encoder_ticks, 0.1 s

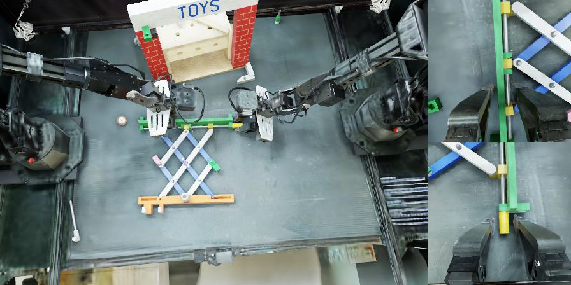R joints -5 9 52 -4 -14 3, 29 -72 15, 4 68 -73, 100 -5 0, 24. L joints 9 4 39 -8 28 19, 48 109 31, -2 -33 -94, -100 6 0, 20. Camera -290 14 818, 32 -2 -95, -8 -100 -1
1989,2147,2634,2005,1886,2080,24,2156,2095,2493,1952,2363,2264,20

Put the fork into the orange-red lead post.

1989,2147,2634,2006,1886,2079,24,2155,2091,2494,1949,2362,2268,22
